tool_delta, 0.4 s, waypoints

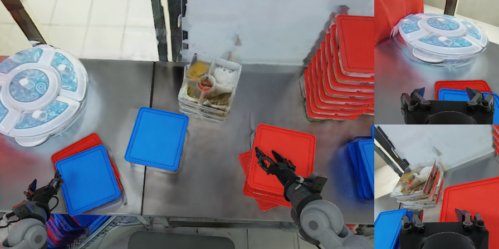R 250 987 348, -27 56 79, 90 44 -1, 67. L -494 1120 302, -22 58 78, 91 -17 38, 85. Camera 1261, 0 91 41, 100 0 0

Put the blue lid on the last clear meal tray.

R461446530509497491480 L500500499500500500501
